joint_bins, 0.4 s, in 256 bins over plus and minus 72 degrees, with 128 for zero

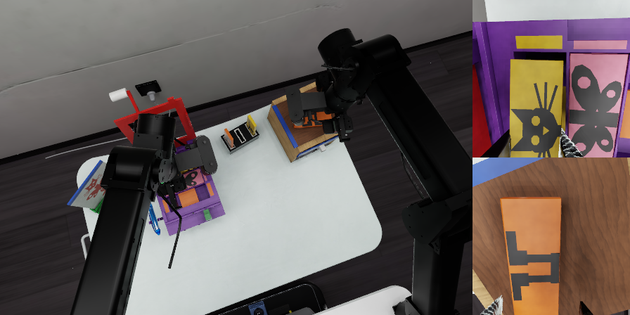R joints 3 136 131 -82 0 -74, 473 -293 150, 2 0 -100, 97 -25 2, 53. L joints -26 134 129 -68 -3 67, 476 83 142, 20 -6 -98, -98 5 -20, 33. Camera 303 -3 807, 21 -9 -97, -34 -94 1

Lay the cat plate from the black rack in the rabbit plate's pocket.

128 128 126 130 128 128 154 128 129 129 128 128 128 72
